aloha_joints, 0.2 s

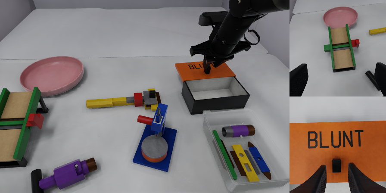R joints 10 120 -90 -4 41 4, 499 -241 101, 40 4 -92, 11 -99 1, 27. L joints 3 1 -29 -3 62 8, 109 300 266, 87 -2 -50, -7 -99 -8, 86. Camera -2 -16 427, 74 -4 -67, -5 -100 0
[0.057, 0.011, -0.503, -0.046, 1.088, 0.140, 0.86, 0.170, 2.103, -1.579, -0.069, 0.713, 0.072, 0.27]

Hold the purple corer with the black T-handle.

[0.030, 0.052, -0.489, -0.069, 1.055, 0.029, 0.60, 0.170, 2.103, -1.579, -0.069, 0.713, 0.072, 0.28]
